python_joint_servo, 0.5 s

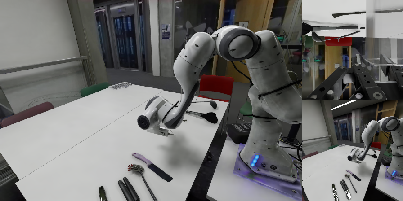R joints 36 28 -10 -121 -63 105 149, 526 4 164, 17 -92 -36, 98 19 0, 37. Camera 90 750 657, 54 -73 -41, -81 -58 -5
arm.servo_j([0.620, 0.482, -0.181, -2.120, -1.098, 1.827, 2.592])
arm.gripper.move(0.037)

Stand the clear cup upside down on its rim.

arm.servo_j([0.623, 0.475, -0.179, -2.128, -1.096, 1.823, 2.595])
arm.gripper.move(0.000)
